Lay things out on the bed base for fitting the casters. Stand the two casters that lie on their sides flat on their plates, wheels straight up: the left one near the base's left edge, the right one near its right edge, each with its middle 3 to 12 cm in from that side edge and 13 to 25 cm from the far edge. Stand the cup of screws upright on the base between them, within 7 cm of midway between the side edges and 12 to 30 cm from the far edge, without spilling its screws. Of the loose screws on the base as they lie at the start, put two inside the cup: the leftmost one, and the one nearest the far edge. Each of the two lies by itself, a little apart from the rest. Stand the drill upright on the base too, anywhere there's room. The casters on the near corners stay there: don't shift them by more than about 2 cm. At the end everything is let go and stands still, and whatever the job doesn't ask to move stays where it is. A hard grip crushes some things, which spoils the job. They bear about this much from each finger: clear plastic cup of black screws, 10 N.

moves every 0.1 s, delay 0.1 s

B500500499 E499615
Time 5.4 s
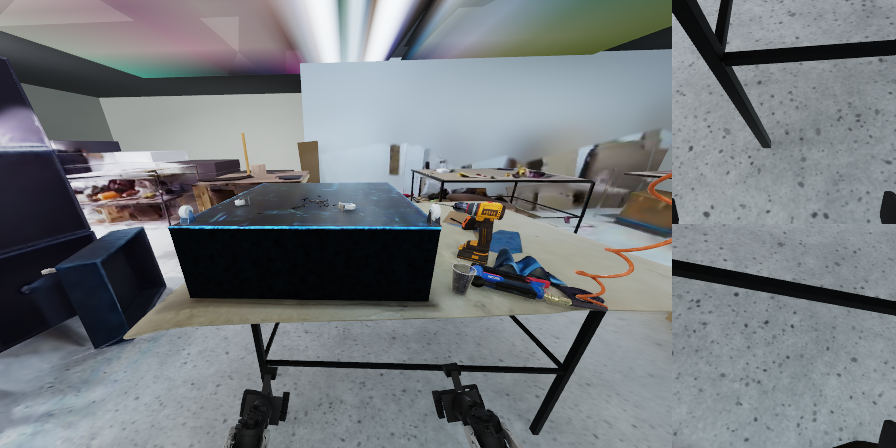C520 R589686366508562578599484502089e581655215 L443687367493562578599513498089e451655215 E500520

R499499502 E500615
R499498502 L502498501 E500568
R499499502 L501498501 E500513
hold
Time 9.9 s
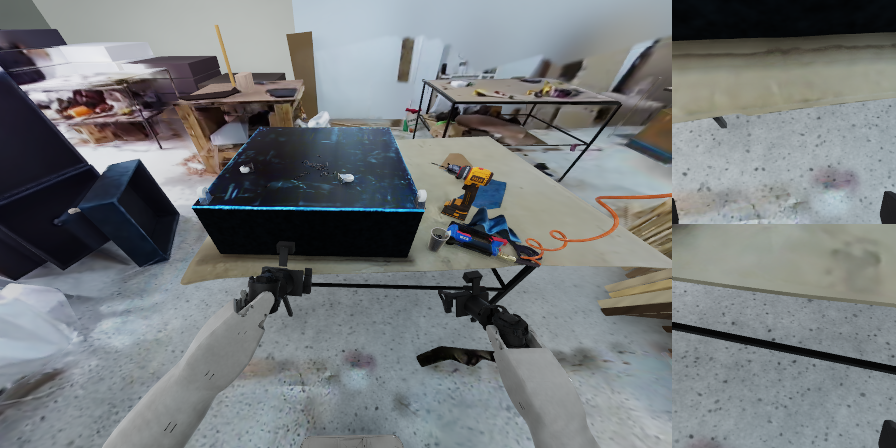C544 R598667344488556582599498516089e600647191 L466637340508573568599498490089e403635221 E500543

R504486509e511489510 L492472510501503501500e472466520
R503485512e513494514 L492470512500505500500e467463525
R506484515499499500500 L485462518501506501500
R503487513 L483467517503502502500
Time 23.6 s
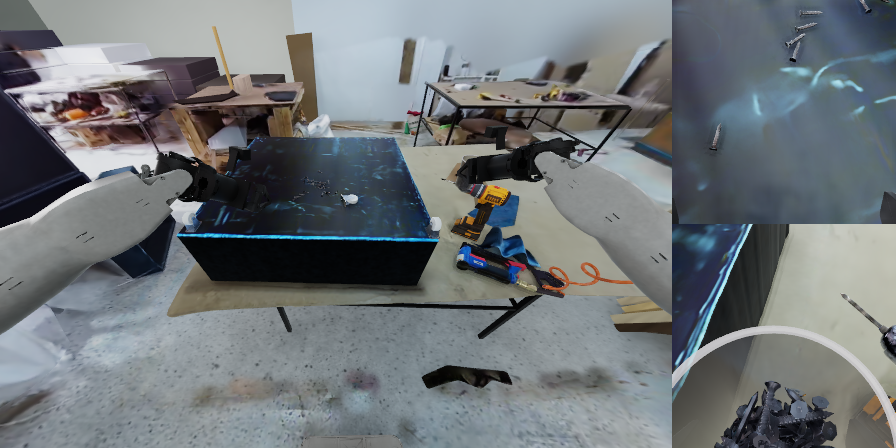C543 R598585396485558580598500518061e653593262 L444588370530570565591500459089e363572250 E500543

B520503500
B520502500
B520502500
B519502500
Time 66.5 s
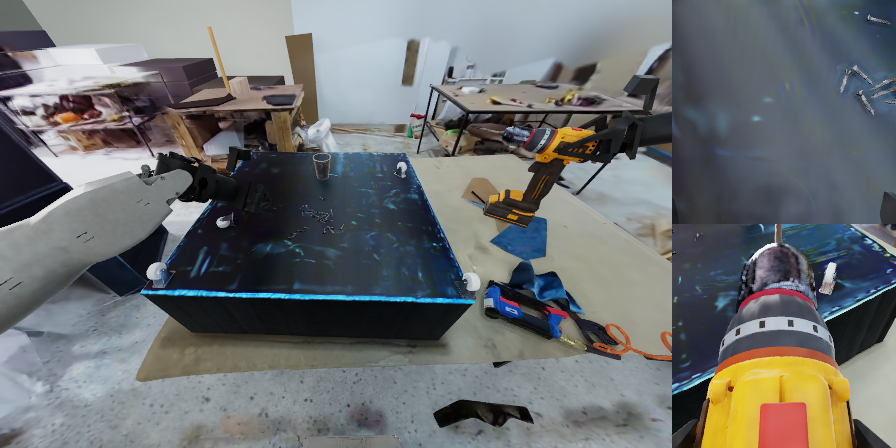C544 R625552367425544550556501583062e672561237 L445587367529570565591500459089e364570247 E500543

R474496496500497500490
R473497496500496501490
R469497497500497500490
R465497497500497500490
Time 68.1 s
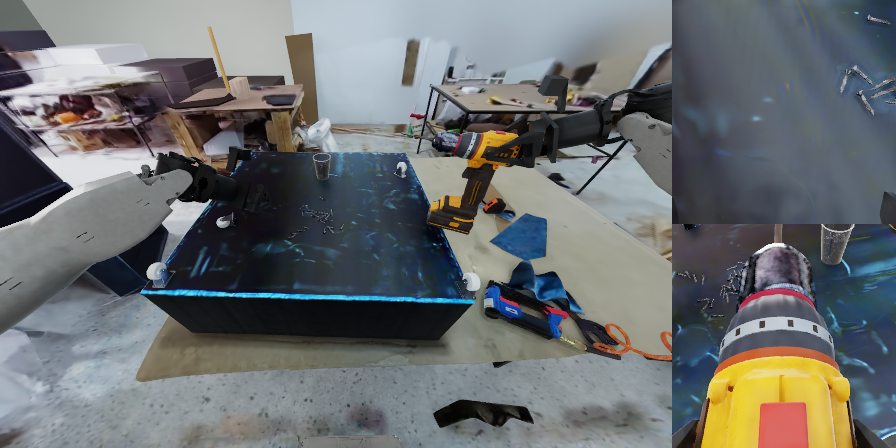C544 R579551360418544536541502591062e667569250 L445587367529570565591500459089e364570247 E500543

R473498498501497500490
R471498497502496500490
R467500497501496500490
R465500498501497499490e491500518
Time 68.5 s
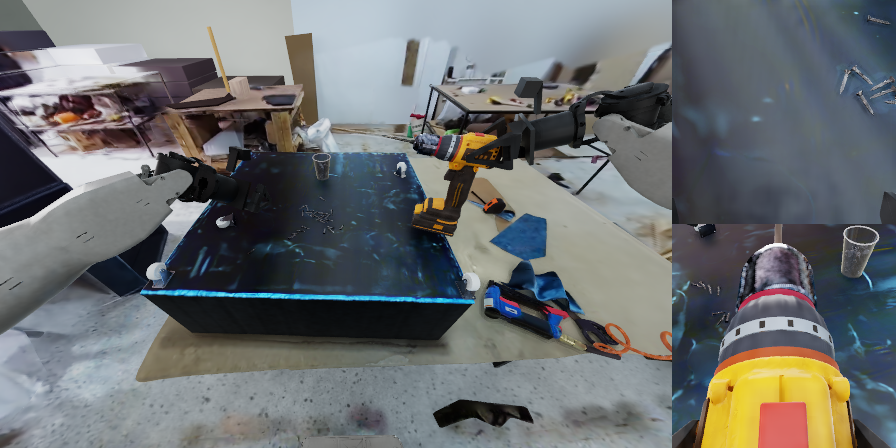C544 R568552358416544533538502593062e664572255 L445587367529570565591500459089e364570247 E500543

R467504499502497499490e493499515
R472504497503496500490
R482501499503497501490
R491507502
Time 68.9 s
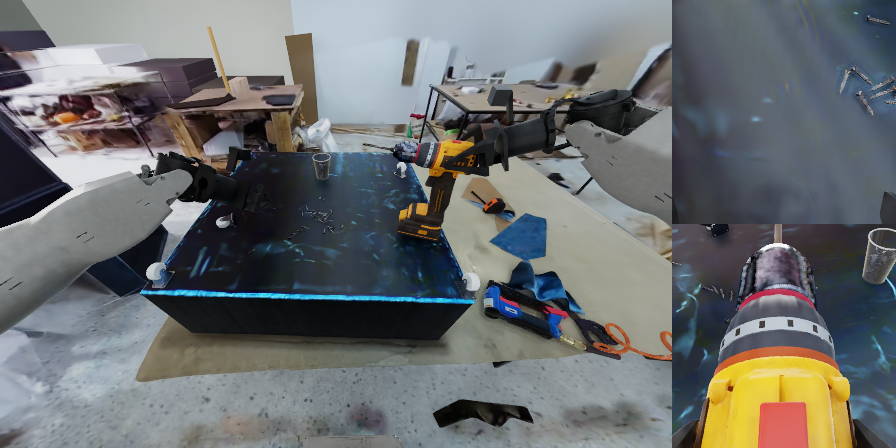C544 R557554356416545530534502594062e662573259 L445587367529570565591500459089e364570247 E500543

R496513503
R498516503e503496496
R498514502e503494496
R500506501
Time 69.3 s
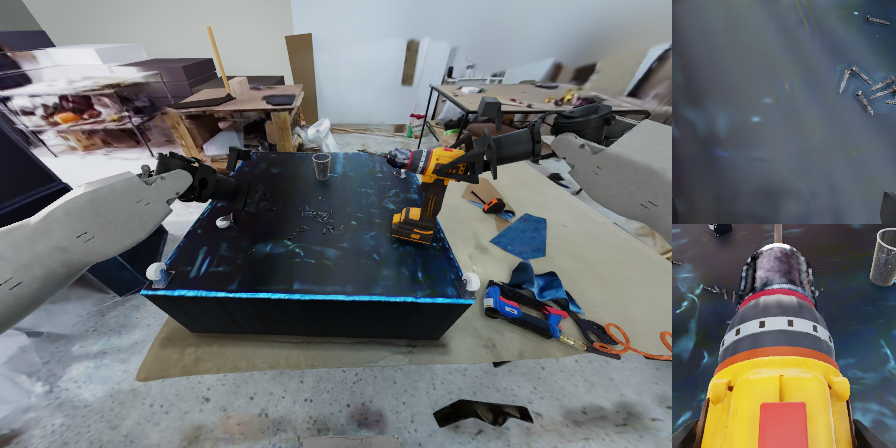C544 R555559357415543529533502594062e661574259 L445587367529570565591500459089e364570247 E500543

R501503502
R499504503
R498506502
R498509502
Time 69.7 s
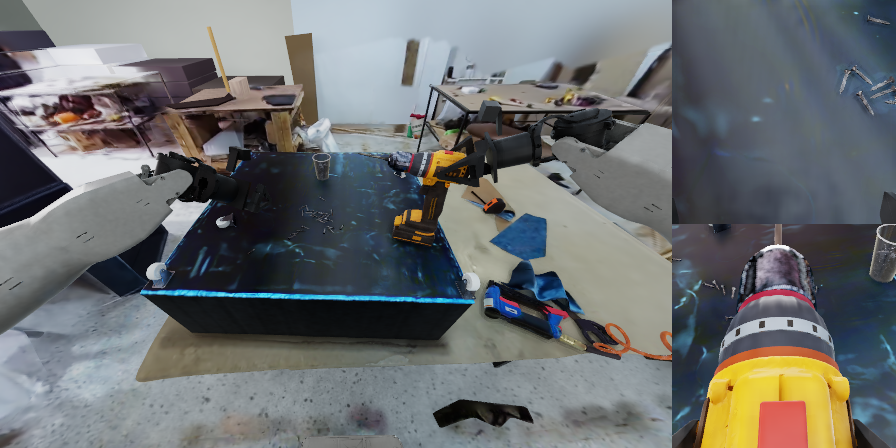C544 R556560356415543529534502594062e662573257 L445587367529570565591500459089e364570247 E500543

R498510502
R499509503501500499529e501496500
R499509503500500498529e501496500
R501509504500501497526
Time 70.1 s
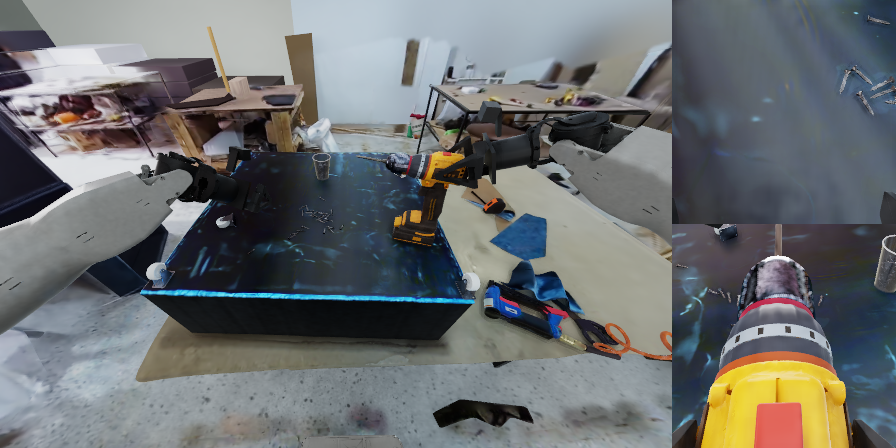C544 R555560355413541529532501595064e663572257 L445587367529570565591500459089e364570247 E500543

R502521505498502495507
R501529504496502495500
R501530504496502495500
R501522502497501496500
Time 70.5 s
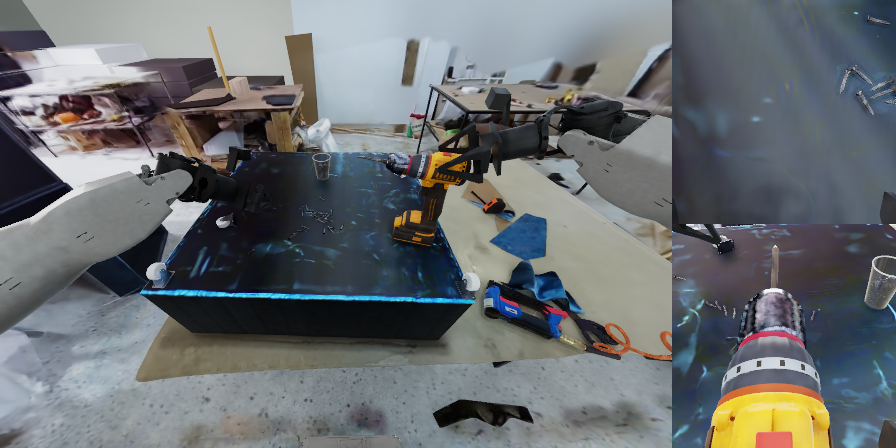C544 R555556356413539530532498595089e663571257 L445587367529570565591500459089e364570247 E500543

R501509501
R500503501
hold
hold
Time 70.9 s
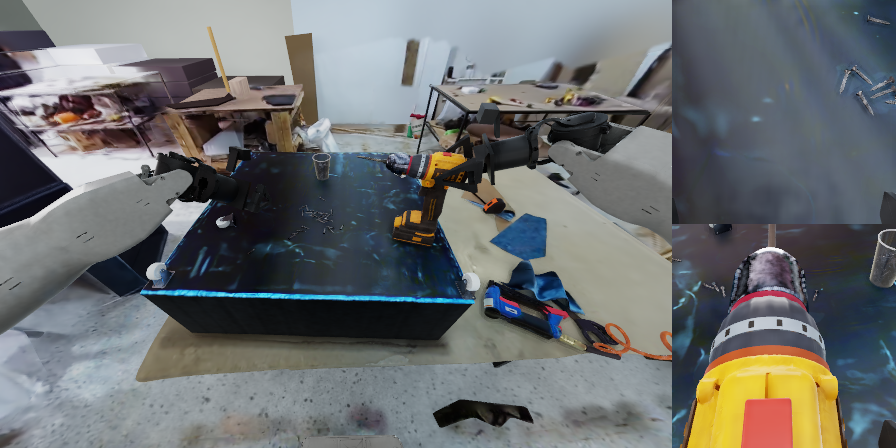C544 R555561356414542530533500594089e663572257 L445587367529570565591500459089e364570247 E500543

R508495497 L498500494500501497495
R516491495 L496502488500502495495
R525488491 L490505482499503493492
R533483490 L488505477499504492492
R527485492 L488504482500502495492
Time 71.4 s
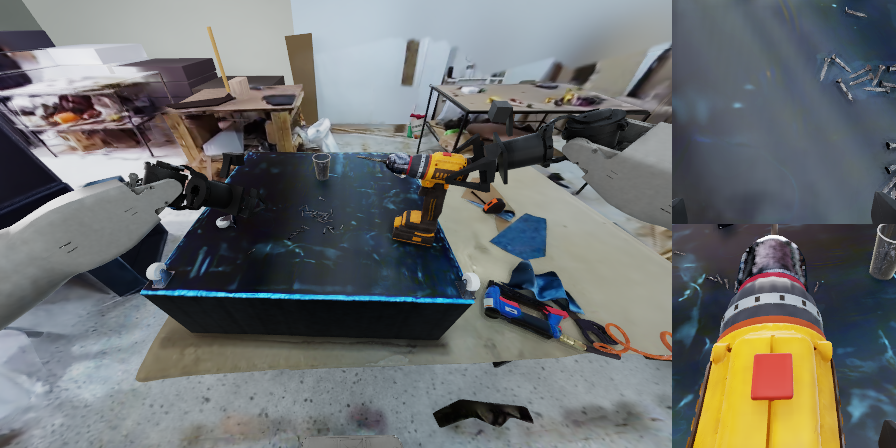C544 R561559354415544529532500595089e665569253 L444589362539567563589491455079e361567240 E500543

R523487493 L486505478500503496492
R522487492 L487506471499506495492
R522487492 L486508467498506495492
R519489495 L480510469499504502492
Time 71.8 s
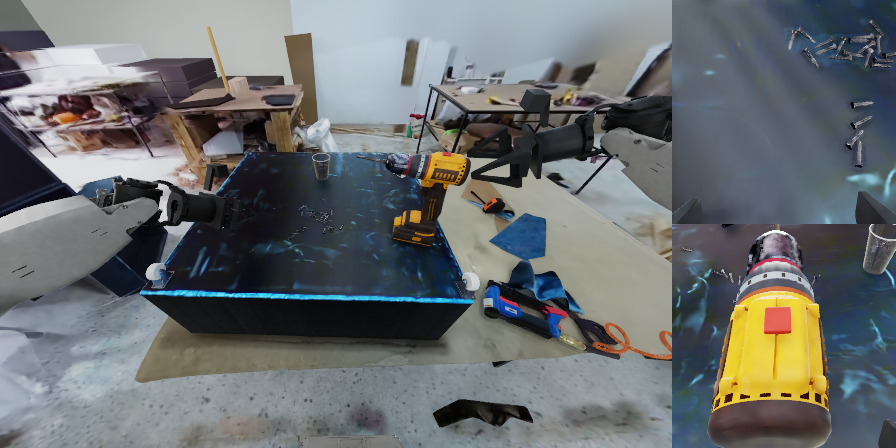C544 R569555351415544529532500595089e669565247 L442590353549563560584484449067e358561229 E500543

R515491497 L482511468499505507492
R510493497 L488509469499506508492
R505495498 L489509471499505510492
R502496499 L489509475499504511492
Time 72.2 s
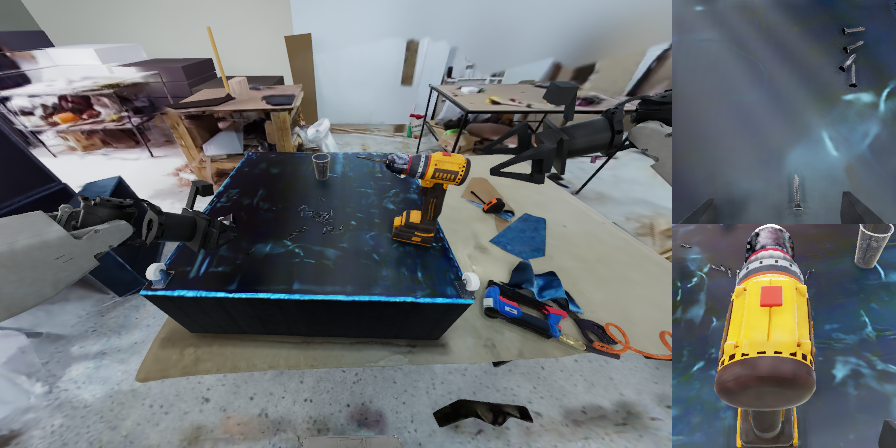C544 R576552349416544530534500594089e671562242 L435594340548568555581489442052e355551215 E500543

R500497499 L491508478499504509492
R499497499 L497510489499503506492
R499498500 L502512497499502504492
L506512500500501502492
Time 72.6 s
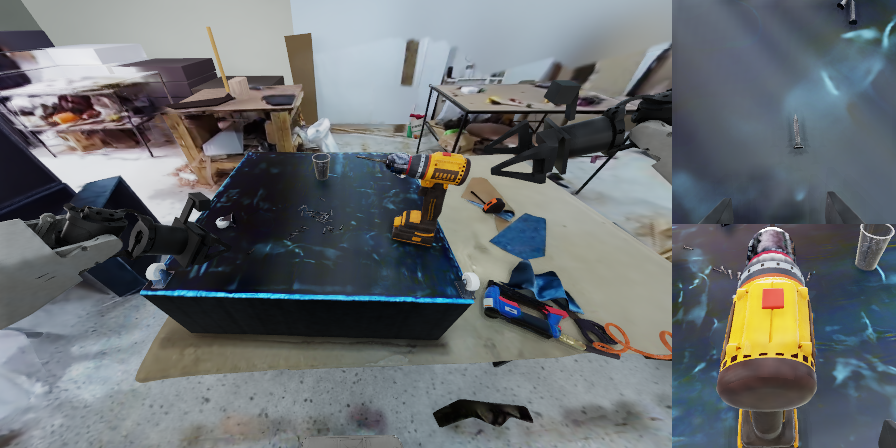C544 R576551349415544530533500594089e671561242 L432597333543574552579498439040e355547210 E500543

L506511501500501501492
L504508501500501501492
L504505503
L505505504
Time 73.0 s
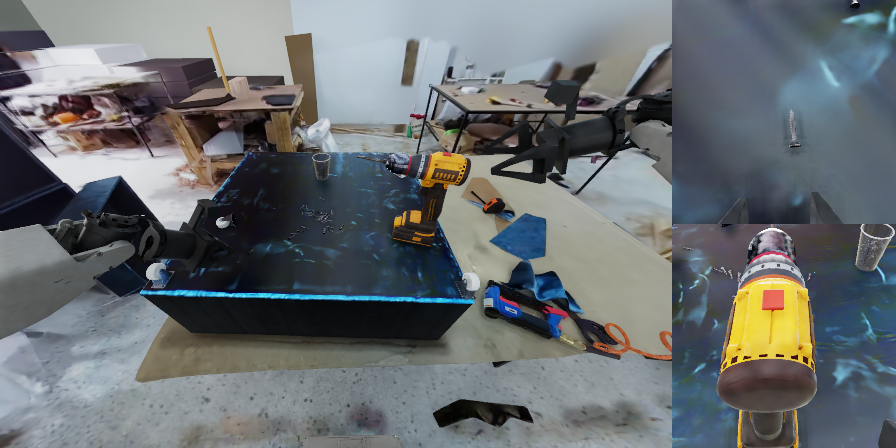C544 R576551349415543530533500594089e671561242 L433602333542575551578499437026e355549212 E500543

L505505504
L505506504
L502503503
L501501501
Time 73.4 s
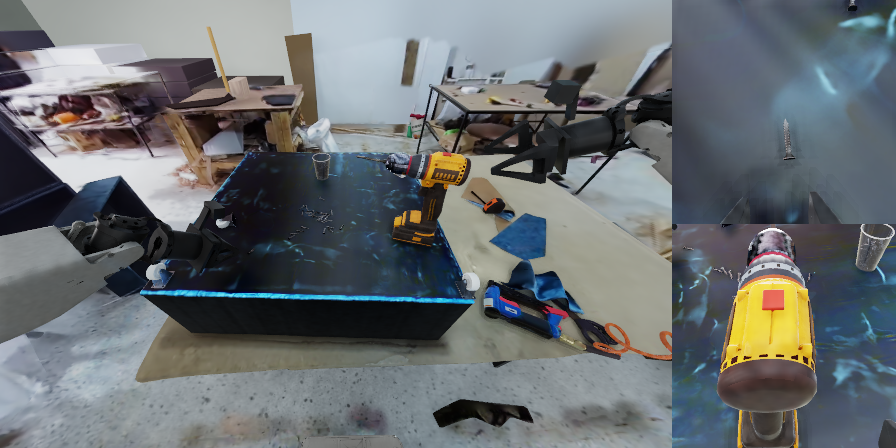C544 R576551349415543530533500594089e671561242 L435604334542575551578499437026e355551214 E500543

hold
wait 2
L502504501500498501500
L505507501501495502500
L511513501501494501500
